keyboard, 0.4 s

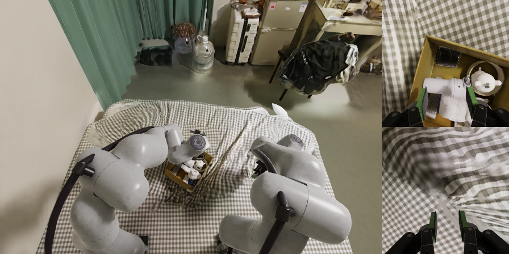R 360 1085 437, -27 96 -4, 48 17 86, 37. L 3 1089 553, -10 94 32, 95 19 -23, 62. Camera 1215, 1 83 56, 100 -1 0

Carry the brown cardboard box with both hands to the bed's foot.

R> a5 r6 w3 L> a10 r6 s30 i1 q15 l4
